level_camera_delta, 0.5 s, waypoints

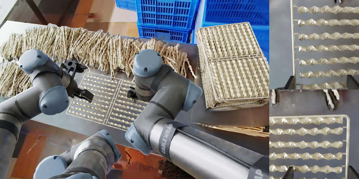R -28 676 271, -6 100 2, 95 7 -30, 88. L -310 673 306, 8 100 4, 95 -7 -30, 88. Camera 757, -10 89 45, 99 11 0

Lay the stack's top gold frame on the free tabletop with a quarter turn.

R488534500500497501499 L493537493500498499500
